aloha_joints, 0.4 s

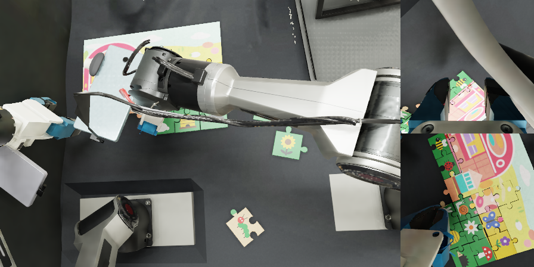R joints 68 114 -91 3 49 135, 200 188 41, 15 34 -93, 91 -42 -1, 0. L joints 29 61 -48 0 66 26, 216 360 78, 29 9 -95, 63 73 26, 51. Camera 1 0 703, 23 14 -96, -9 -98 -16
[0.513, 1.059, -0.837, 0.000, 1.145, 0.462, 0.39, 1.183, 1.995, -1.597, 0.050, 0.862, 2.365, 0.00]

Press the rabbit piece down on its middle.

[0.513, 1.059, -0.837, 0.000, 1.145, 0.462, 0.38, 1.183, 2.063, -1.608, 0.044, 0.875, 2.357, 0.00]
